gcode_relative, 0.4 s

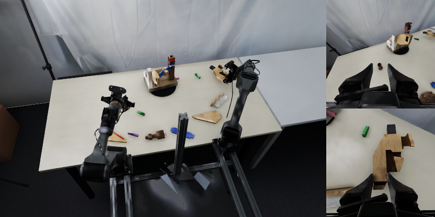R 472 -470 60, 42 30 -86, 59 -81 1, 35. L 254 234 268, 86 -19 -47, -30 -94 -18, 35. Camera -560 166 1146, 62 -12 -78, -18 -98 0

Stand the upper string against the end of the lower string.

T1 G91 G1 X-32.6 Y41.1 Z27.0 A0.6 B-0.9 C2.6 S21.8
T2 G91 G1 X12.1 Y-1.4 Z5.6 A8.4 B-5.2 C-3.9 S35.7
